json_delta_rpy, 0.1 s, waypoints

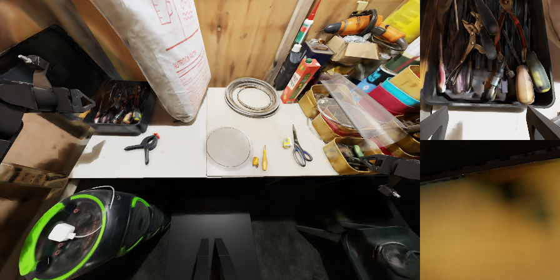R 385 -639 56, 62 -5 -79, 19 98 9, 19. L 544 458 219, 67 0 -74, 1 -100 0, 67. Base. Camera 220 26 512, 51 -3 -86, -2 -100 2

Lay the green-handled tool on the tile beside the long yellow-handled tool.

{"right": {"position": {"x": -40.5, "y": 2.5, "z": 34.6}, "rotation": {"roll": 0.5, "pitch": -0.6, "yaw": -0.3}, "grip": 0.00}, "left": {"position": {"x": -0.2, "y": -0.5, "z": 1.2}, "rotation": {"roll": 0.9, "pitch": 0.1, "yaw": -0.4}, "grip": 0.68}}
